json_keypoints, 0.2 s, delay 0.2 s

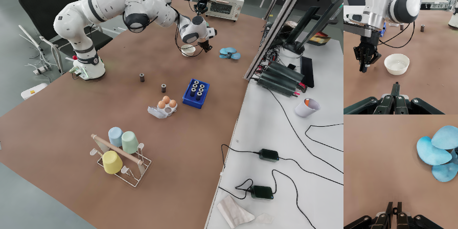R 602 121 45, 20 56 -81, 95 -30 2, 11. L 421 308 202, 8 -86 -50, -100 -9 0, 0. Camera 832 -1083 769, -21 54 -82, 89 45 6
{"right": {"points": [578.6, 53.8, 141.6, 587.3, 125.6, 44.6, 617.0, 116.3, 45.3]}, "left": {"points": [411.6, 411.5, 262.4, 411.2, 307.4, 201.9, 431.3, 309.3, 201.9]}}

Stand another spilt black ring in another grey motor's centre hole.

{"right": {"points": [567.7, -3.9, 207.9, 574.4, 65.1, 109.4, 593.8, 60.3, 109.4]}, "left": {"points": [411.6, 411.5, 262.7, 411.0, 307.4, 202.1, 431.4, 309.2, 202.2]}}
